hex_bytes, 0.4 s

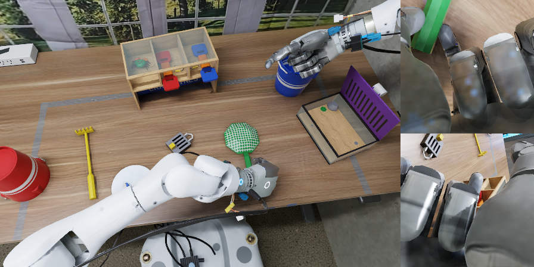R 177 471 440, -79 10 -61, 17 -91 -38, 39, tips -59 -137 234, -56 -186 236, -23 -143 136, -2 -144 133, 17 -150 125. L 152 756 252, -7 74 67, 99 -2 12, 16, tips -74 150 216, -75 176 218, -45 148 126, -24 151 123, -4 157 116. Camera 772, 0 89 47, 100 1 0

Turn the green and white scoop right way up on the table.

80A80883F6997268438DE80080080080080080080080080080080080080080080086B7D07887F48017FCFF3800800800800800800800800800800800800800800800
